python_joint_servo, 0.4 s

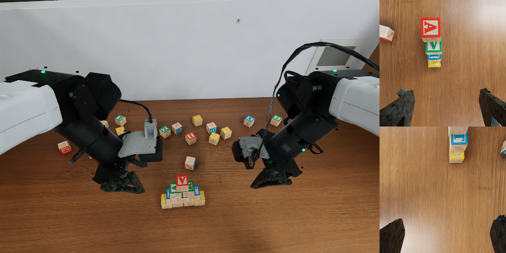R joints 2 84 68 -73 -29 -88, 242 -156 173, -1 48 -88, 100 1 -1, 65. L joints -17 85 72 -71 27 71, 240 95 181, -5 -47 -88, -100 0 5, 65. Camera -6 4 569, 71 -5 -70, -6 -100 1
right.servo_j([0.043, 1.469, 1.179, -1.280, -0.500, -1.538])
right.gripper.move(0.065)
left.servo_j([-0.298, 1.475, 1.254, -1.238, 0.477, 1.244])
left.gripper.move(0.065)

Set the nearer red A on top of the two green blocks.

right.gripper.move(0.066)
left.servo_j([-0.286, 1.460, 1.274, -1.238, 0.478, 1.247])
left.gripper.move(0.066)
